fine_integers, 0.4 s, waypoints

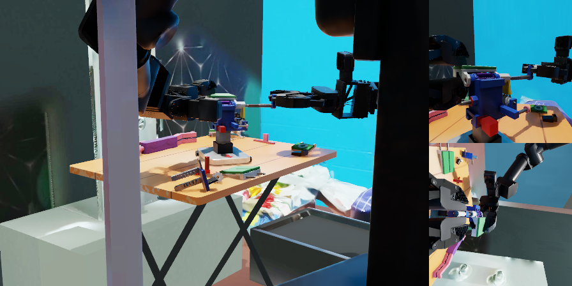R 314 -111 150, 36 93 5, 92 -36 14, 11. L 416 17 151, 39 -92 -2, 2 3 -100, 20. Camera -696 858 311, 78 -60 -20, -61 -79 0
31388,-11142,15002,-13862,-11059,-16074,1109,41631,1694,15106,-3795,20151,-19697,2042

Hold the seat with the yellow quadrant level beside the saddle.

31732,-9988,15099,-13844,-11002,-16081,0,41628,1688,15132,-3793,20139,-19709,0
